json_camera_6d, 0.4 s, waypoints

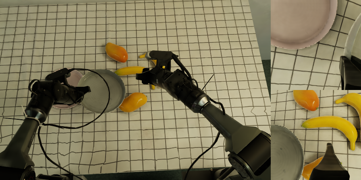R 55 -57 874, -27 -18 95, 96 1 28, 47. L -213 27 897, 16 10 98, 93 -34 -12, 3. Camera 972, 0 -33 -94
{"right": {"position": [0.055, -0.057, 0.874], "rotation": [0.055, -0.984, -0.168, 0.961, 0.007, 0.276], "gripper": 0.047}, "left": {"position": [-0.213, 0.027, 0.897], "rotation": [-0.318, -0.936, 0.151, 0.935, -0.336, -0.116], "gripper": 0.003}}

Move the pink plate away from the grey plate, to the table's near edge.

{"right": {"position": [-0.102, -0.064, 0.923], "rotation": [0.020, -0.989, -0.144, 0.943, -0.030, 0.333], "gripper": 0.036}, "left": {"position": [-0.299, 0.150, 0.895], "rotation": [-0.320, -0.931, 0.173, 0.924, -0.347, -0.161], "gripper": 0.000}}
